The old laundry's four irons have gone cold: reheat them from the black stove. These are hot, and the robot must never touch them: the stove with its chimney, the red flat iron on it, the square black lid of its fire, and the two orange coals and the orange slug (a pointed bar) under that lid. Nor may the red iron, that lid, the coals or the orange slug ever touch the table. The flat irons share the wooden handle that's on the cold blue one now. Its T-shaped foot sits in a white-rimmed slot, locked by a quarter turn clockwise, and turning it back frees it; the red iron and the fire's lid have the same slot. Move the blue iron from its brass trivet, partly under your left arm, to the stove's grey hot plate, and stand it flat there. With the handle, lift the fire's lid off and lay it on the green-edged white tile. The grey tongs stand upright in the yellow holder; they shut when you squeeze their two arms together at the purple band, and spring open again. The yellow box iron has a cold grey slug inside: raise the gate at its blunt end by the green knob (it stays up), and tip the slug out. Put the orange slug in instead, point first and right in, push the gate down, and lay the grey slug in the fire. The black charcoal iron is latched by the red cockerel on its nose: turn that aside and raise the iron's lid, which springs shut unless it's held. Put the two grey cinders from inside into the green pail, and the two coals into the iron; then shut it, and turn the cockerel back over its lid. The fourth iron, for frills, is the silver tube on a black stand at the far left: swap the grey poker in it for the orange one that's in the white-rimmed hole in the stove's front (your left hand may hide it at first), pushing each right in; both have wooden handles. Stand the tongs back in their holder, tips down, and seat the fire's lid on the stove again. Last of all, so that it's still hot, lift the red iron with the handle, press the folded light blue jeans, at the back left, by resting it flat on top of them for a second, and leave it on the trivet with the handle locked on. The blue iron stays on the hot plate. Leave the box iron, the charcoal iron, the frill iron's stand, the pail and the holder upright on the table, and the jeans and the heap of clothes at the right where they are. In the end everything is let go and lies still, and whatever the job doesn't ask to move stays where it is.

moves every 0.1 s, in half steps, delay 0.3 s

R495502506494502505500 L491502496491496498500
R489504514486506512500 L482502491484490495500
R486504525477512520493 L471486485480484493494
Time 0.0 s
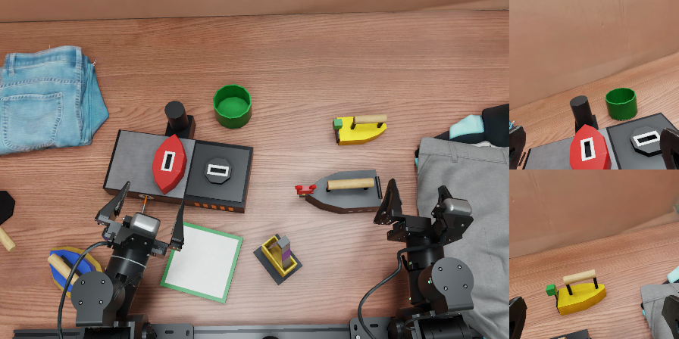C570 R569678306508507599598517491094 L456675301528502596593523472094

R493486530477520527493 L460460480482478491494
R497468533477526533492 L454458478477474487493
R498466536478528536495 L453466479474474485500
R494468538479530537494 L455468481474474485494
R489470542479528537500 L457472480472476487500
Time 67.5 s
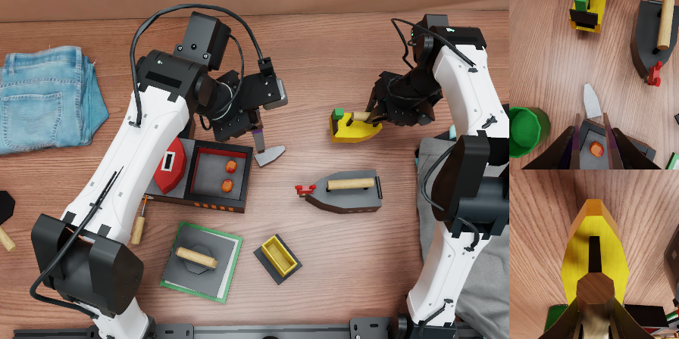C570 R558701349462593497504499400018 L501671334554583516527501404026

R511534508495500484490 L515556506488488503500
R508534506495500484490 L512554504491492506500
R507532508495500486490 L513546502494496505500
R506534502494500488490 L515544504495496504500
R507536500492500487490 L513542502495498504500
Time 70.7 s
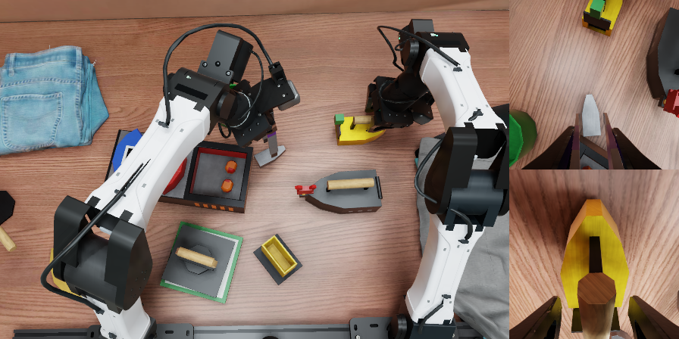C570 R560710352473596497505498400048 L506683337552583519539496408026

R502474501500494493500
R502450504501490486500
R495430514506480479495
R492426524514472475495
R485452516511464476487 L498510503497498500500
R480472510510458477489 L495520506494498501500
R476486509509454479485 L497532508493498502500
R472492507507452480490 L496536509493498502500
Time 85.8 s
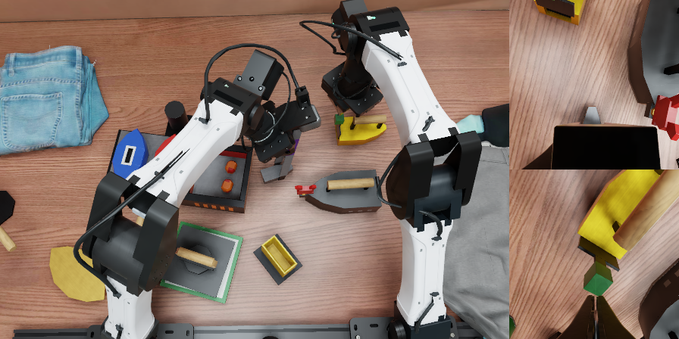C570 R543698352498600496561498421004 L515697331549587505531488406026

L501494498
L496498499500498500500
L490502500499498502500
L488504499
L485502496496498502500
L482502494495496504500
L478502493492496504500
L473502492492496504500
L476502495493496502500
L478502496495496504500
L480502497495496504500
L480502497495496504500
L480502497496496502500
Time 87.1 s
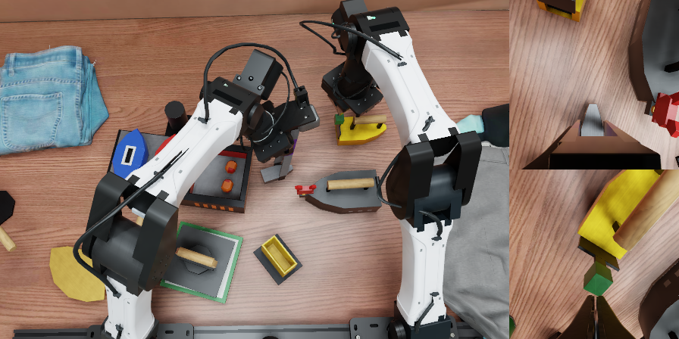C570 R543698352498600496561498421004 L514697331548587504532487406026

L481502498
L484502498
L488502496
L492502497
L496502495
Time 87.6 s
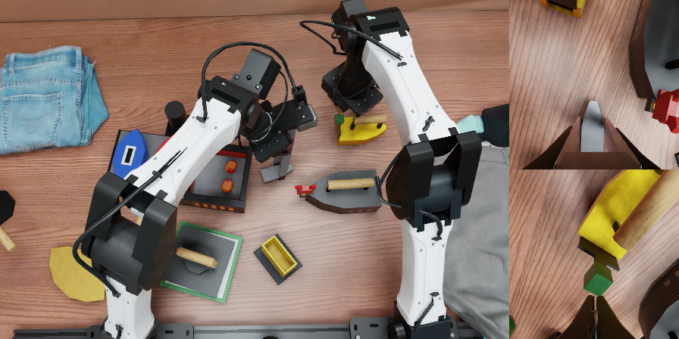C570 R543698352498600496561498421004 L513697331548588504533486406026

L496502495
L496502495
L498502496
hold
hold
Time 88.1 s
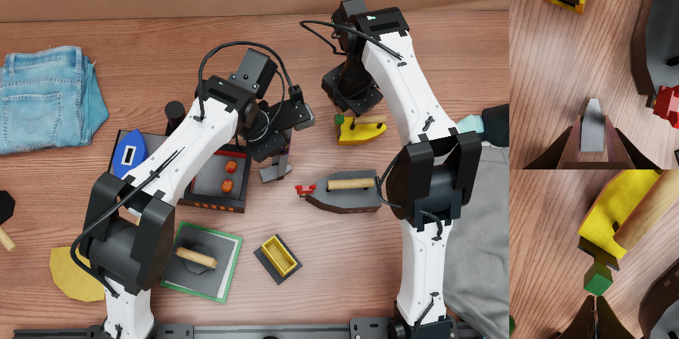C570 R543698352498600496561498421004 L512697331548588504533486407026

hold
hold
L501502498499500502489
L501502498499500502489
L501502498500500500490
L503502500500502500491
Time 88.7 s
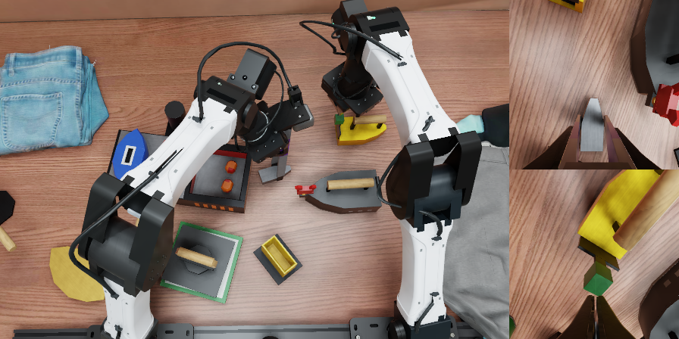C570 R543698352498600496561498421004 L512697331548588504534486407025

L501502498500502500491
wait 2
L503476500
L504448501
L508420506
L520394523510502493490
L528386529514502488490
L517400523511494488490
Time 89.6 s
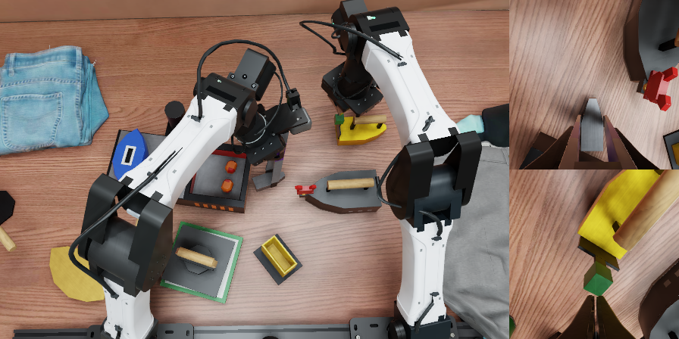C570 R543698352498600496561498421004 L509694328542591498535482408025

L505418519509484492490
L489440514508472493490
L478444513510462493490
L464446508513454492490
L456450502512450494490
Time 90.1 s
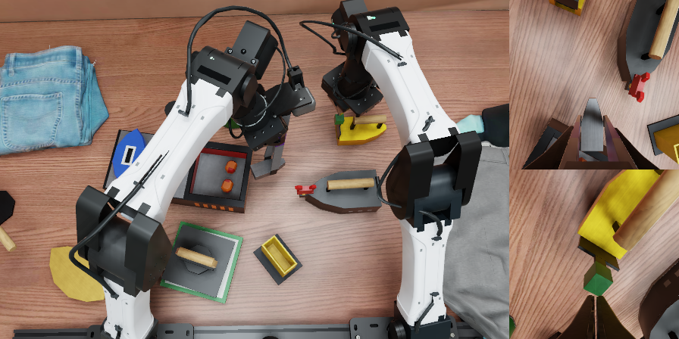C570 R543698352498600496561498421004 L509681329542591502538485409025

L453460502511446496490
L452468504511444496490
L452470504510444497490
L451468505510444497490
L451468508512444497490
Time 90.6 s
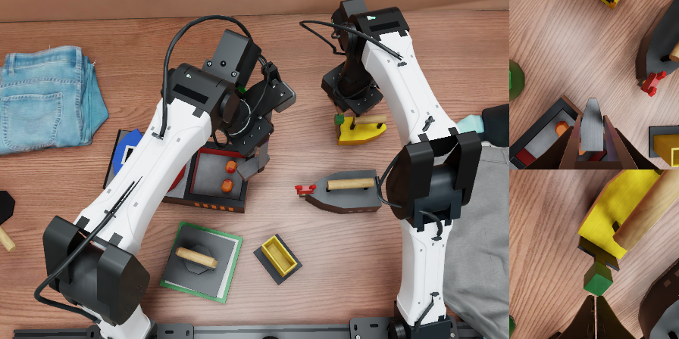C570 R543698352498600496561498421004 L500677329537591517562490422025

L450468507514444495490
L448470506512442497490
L447468507514442498490
L447470510515442496490
L447472510515444496490
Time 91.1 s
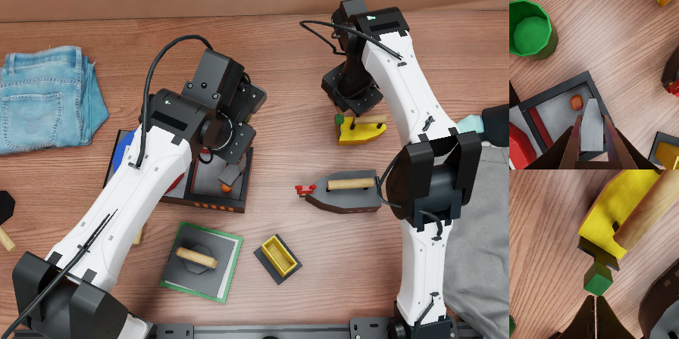C570 R543698352498600496561498421004 L489677326524592530584495446025

R504508498496500499500 L448484513515448496490
R508518496494502498500 L448494516515452496490
R507524498493502500500 L461518518512466497490
R504526498494500498500 L474530518511478496490
R504526498494500498500 L487530518509488494490
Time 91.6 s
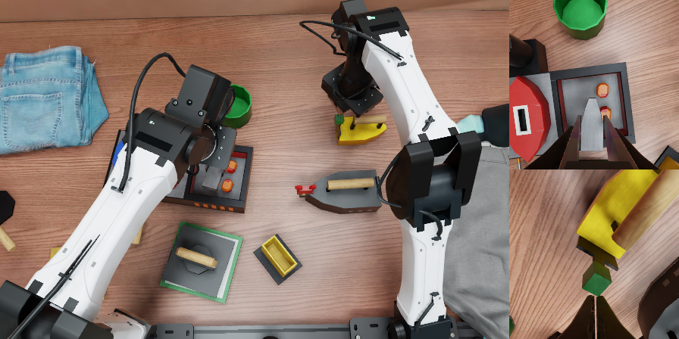C570 R543699351498600495561497421004 L478678325509591540598500478025

R504526498494500498500 L495522514509494494490
R502526497494502498500 L501512516510496493490
R504524498494502498500 L502506514509496494490
R503522500 L502500514509496494490
R503522500 L504496515510496493490
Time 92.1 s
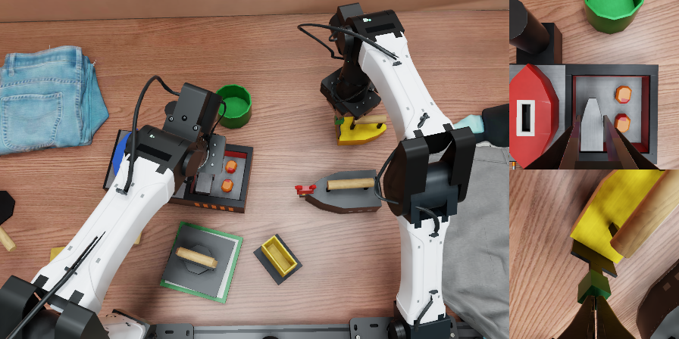C570 R543702351499600492561494421004 L474688326505591541599502486025

R503524500496500499500 L504496518509498494490
R503526500494500498500 L505494519509498494490
R503532500494500498500 L506494522509498494490
R503530500494500498500 L504496521509498494490
R502520501 L504494518506498495490
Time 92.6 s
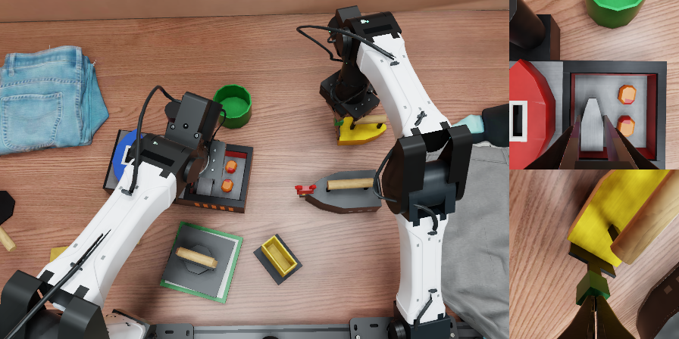C570 R543704350499600490561492421004 L473692326504591542599502486025

R502514501 L505492516506498495490
R502512501 L505490516506498495490
R502510501 L505490516506498495490
R502510501 L505490516506498495490
R502510501 L505490516506498495490
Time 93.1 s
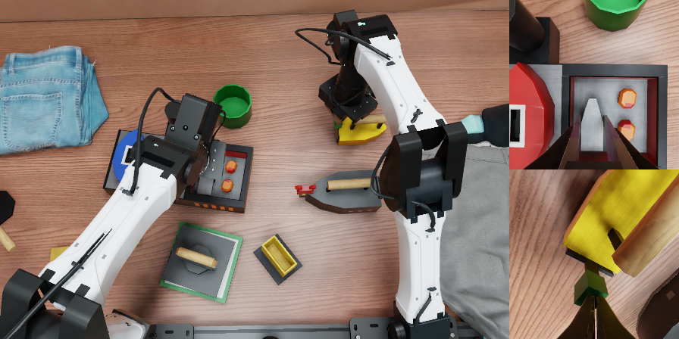C570 R543707350500599488561490421004 L474693326505590543599501486025

R502510501 L503492512
R502506501 L504494508
L505494506
L505496504
L505496504
L505496504
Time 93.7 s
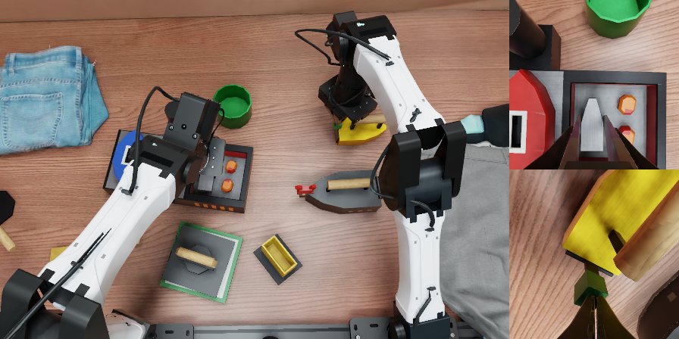C570 R543708350500599487561490421004 L474692328505589545599500487025

L503496502
L503496502
L502496504
L502496504
L502496504
L502494504
L502494504
L502496501
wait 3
R500476500 L500498500500500500514
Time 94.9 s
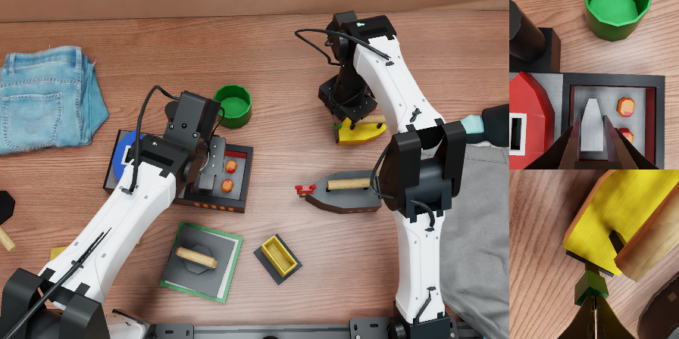C570 R543708350500599487561490421004 L474692329506589545599500488025

R498450499
R491434488502488501505 L500500500500500500496
R481422478509476504505 L500502497499500502490
R473430462511464506511 L498478496506500499500
R467428445512454507509 L496454492511500496500
R462426441517450508511 L494426485519500492500
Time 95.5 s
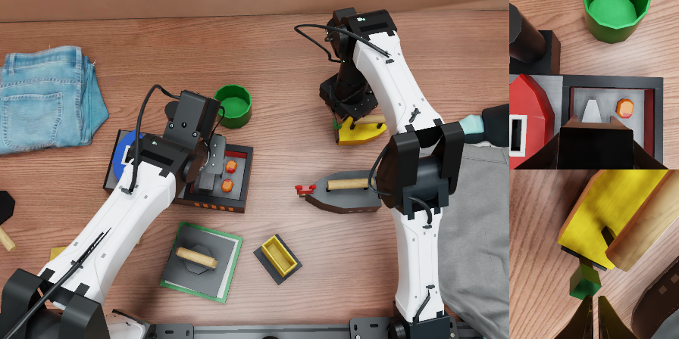C570 R544706349502599484562487423007 L474691329506589546599500488029

R468432440514450508508 L491404478524500491500
R476442452511460506500 L493418480522500491500
R478448453511460506508 L500430467517512498500
R477450450511458506508 L508436456512524504500
R478448453511462506500 L513442457511528506500
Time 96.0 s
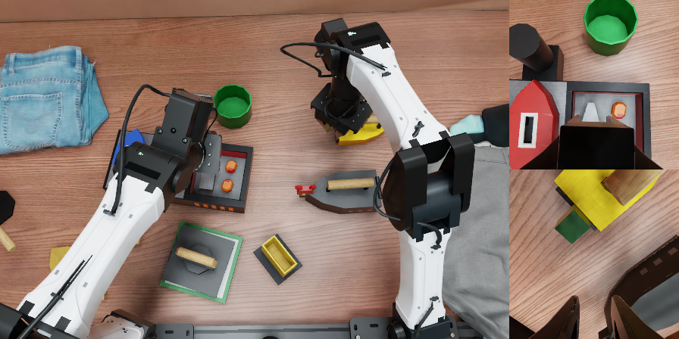C570 R538700339503599487582490443025 L473679327510582556599497487027

R473444449512458507508 L520450467508536506500
R472446444512454507508 L529466469501546506500
R470446434511448508511 L534478468495554506500
R468446433513446510508 L537480471494558505500
R470448437511448508511 L538484476494556505500
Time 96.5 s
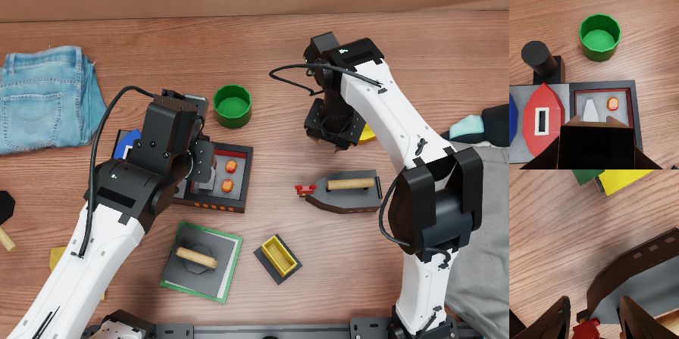C570 R535698331505599490593492464040 L474670321516580557597498475027

R474452442511454508508 L532492481494550505500
R477458450510460507500 L526498482494544505500
R484466458508472506500 L517500488496532505500
R488474463508480506500 L510500493499520502500
R491478468508488506500 L505502494499512502500
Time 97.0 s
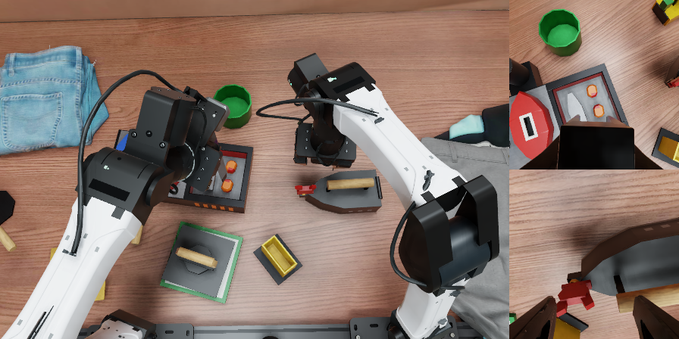C570 R529695320504600494600496494055 L480667317530584545585498447027

R493478470505490506500 L502502494499508502500
R491476473507492508500 L502502494499506502500
R491476473507492508500 L501502496497506500500
R489474472507492508500
R493472477507494508500
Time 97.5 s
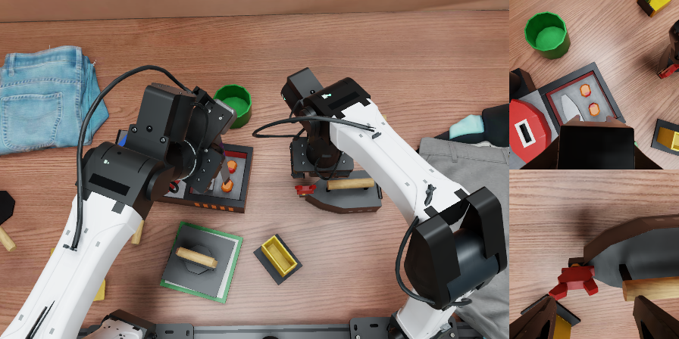C570 R528697316504600495600496502055 L481666316533584543581499442027

R493470482507494508500
R495470486505496506500
R495468486505496506500
R495468486505496506500
R495468486505496506500
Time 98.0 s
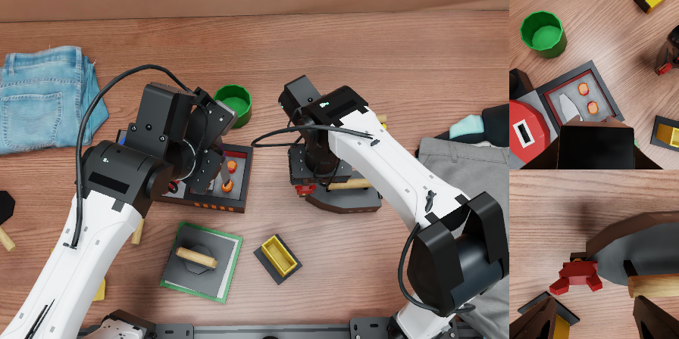C570 R527697315504600496600496504055 L481667316534584542580498440027

R497474488505498506500
R497484490
R499496492
R498502493
R498502496
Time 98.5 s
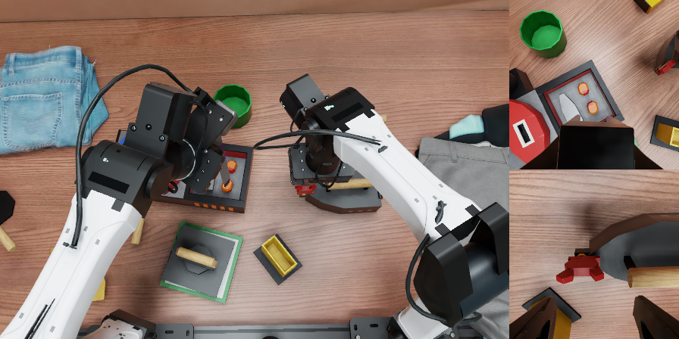C570 R527694314502600500600498505055 L481667316534584542580498440027

hold
hold
hold
R491516498
R484532498500498500500
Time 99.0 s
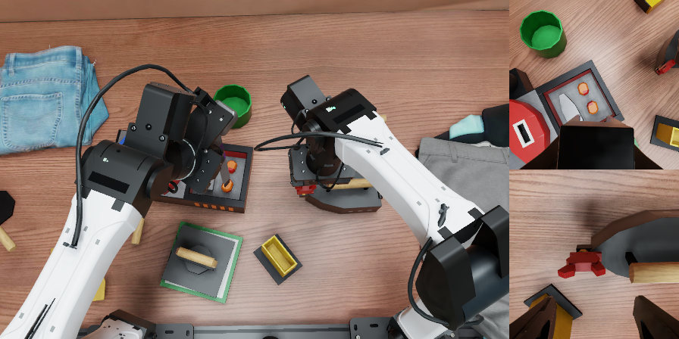C570 R526693313501600499600499505055 L481667316534584542580498440027

R486530499
R489534502
R492538504
R494542501
R497534500
R499534502 L500500500502500501492
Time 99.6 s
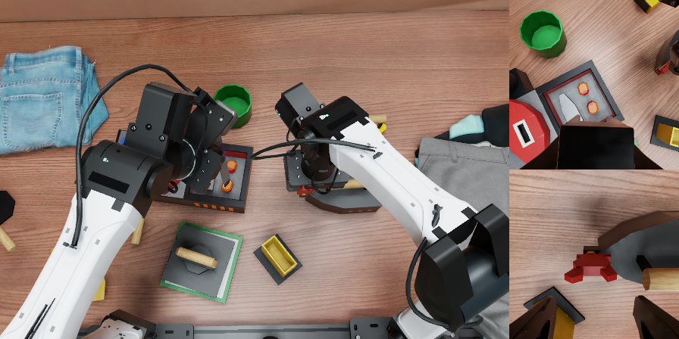C570 R524697312500600500600500508055 L481667316534584542580498440027

R499534504 L500500500502500501492
R499536504495504496500 L500500500500500500495
R500538503495504496500
R500538503495504496500
R500538503495504496500
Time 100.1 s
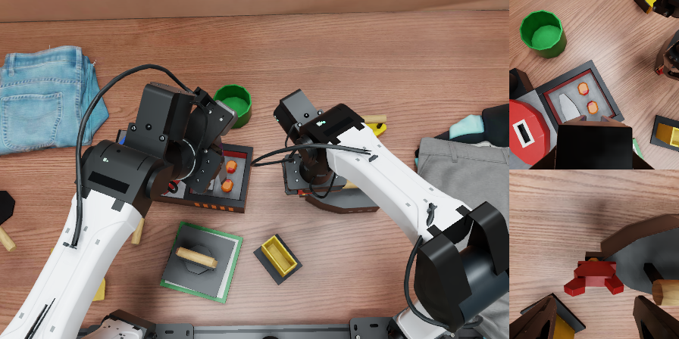C570 R524701312500600500600500508055 L481667316534584542580498440021

R500532503
R500526503
R500522503
R500520503
R500520503
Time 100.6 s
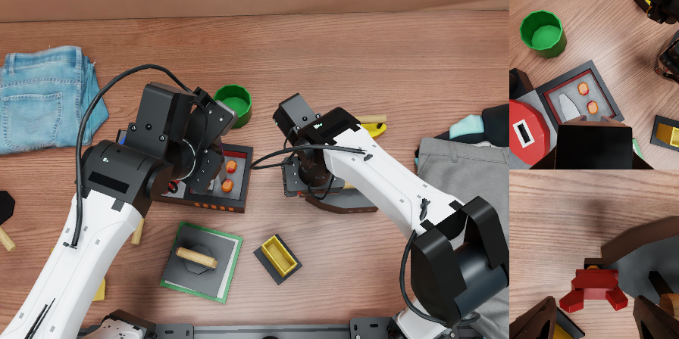C570 R524704312500600500600500508055 L481667316534584542580498440021

R500520503
R500516503
R500510500
R499504502
hold
hold
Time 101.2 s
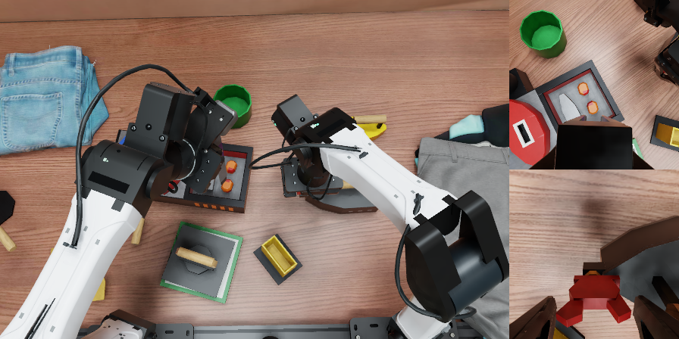C570 R524706312501600498600499507055 L481667316534584542580498440021

R500500503501500498495
R500500503502500501495
R500498503502498501492
R502498501500498500492
R503498500500500500492
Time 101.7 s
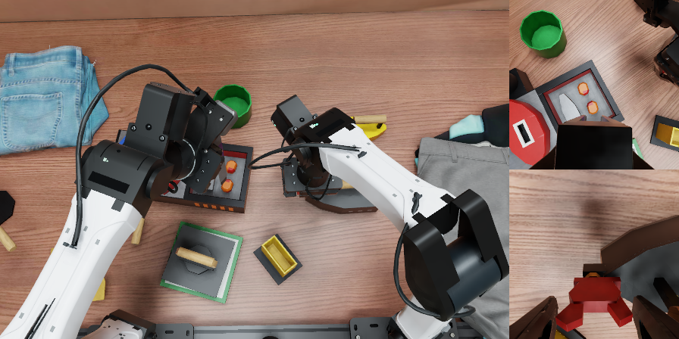C570 R524707312501600498600499507050 L481667316534584542580498440021

R503498500500500500492
R503498500500498500495
R502498501500498500495
R503498500500456500506
R502498501500416500500
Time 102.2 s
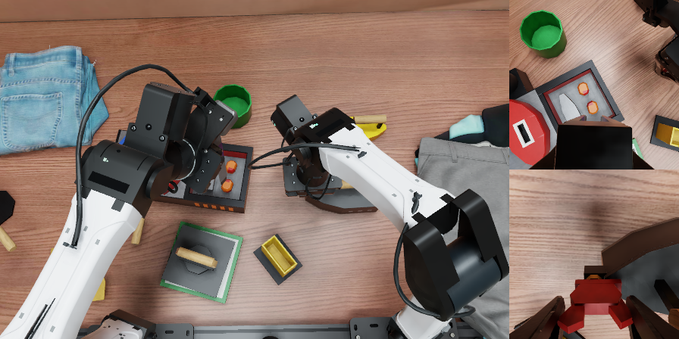C570 R524707313501600499600499507043 L481667316534584542580498440021

R500498500500380500500
R500498500500364500500
R499498502500354500500
R499498502500350500500
R499498502499348502500
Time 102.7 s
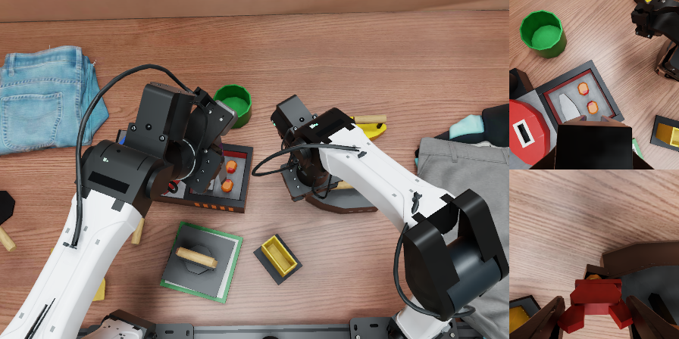C570 R524707313501600499591499542043 L481667316534584542580498440021

R498498503499348502500
R498498503499368502500
R496498505499390502500
R496500505499428502500
R495500506499456502500
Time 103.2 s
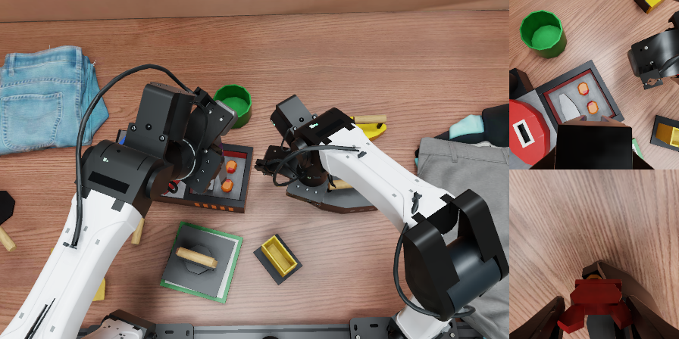C570 R524707312502600499526500597043 L481667316534584542580498440021

R495498506499478502517
R494500505499488502517
R494496508502492501510
R494492508503494502500
R494492508
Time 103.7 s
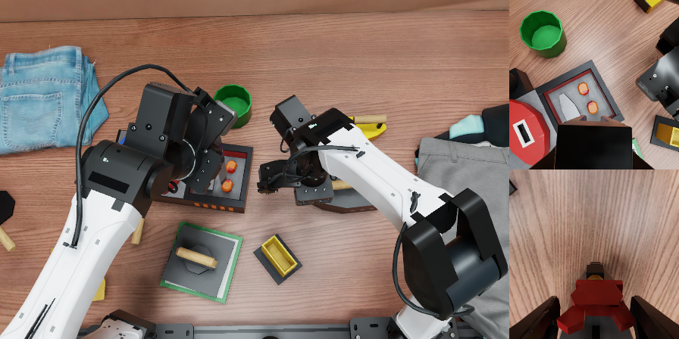C570 R524707312502600498489502599059 L481667316534584542580498440021

R494492508
R516480509503500502495
R538470509503502502495
R547470508516504499494
R547468511531506499500
